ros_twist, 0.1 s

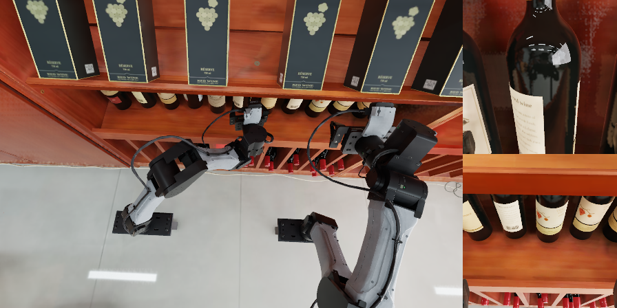R 277 -338 305, 84 3 -55, 3 -100 -1, 98. L 426 -55 157, 98 18 -1, 18 -98 0, 89. Camera -10 -14 837, 33 0 -94, 5 -100 1

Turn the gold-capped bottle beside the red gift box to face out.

right_twist: {linear: {x: 0.000, y: 0.000, z: 0.000}, angular: {x: 0.00, y: 0.00, z: 0.00}}
right_gripper: {position: 0.098}
left_twist: {linear: {x: -0.004, y: -0.002, z: 0.000}, angular: {x: 0.00, y: 0.00, z: 0.00}}
left_gripper: {position: 0.088}
